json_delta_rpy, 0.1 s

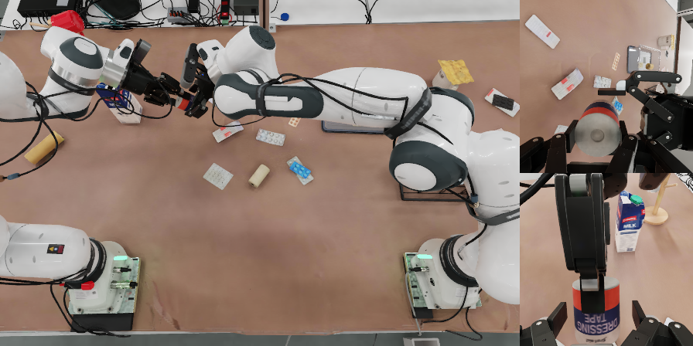R 457 244 229, 4 64 -76, 100 -7 0, 82. L 456 262 245, -6 -77 -64, -4 -64 77, 55. Camera -85 18 1038, 36 1 -93, 0 -100 -2

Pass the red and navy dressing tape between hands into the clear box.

{"right": {"position": {"x": 0.2, "y": 0.2, "z": -0.5}, "grip": 0.92}, "left": {"position": {"x": -0.1, "y": 0.3, "z": 0.6}, "grip": 0.16}}
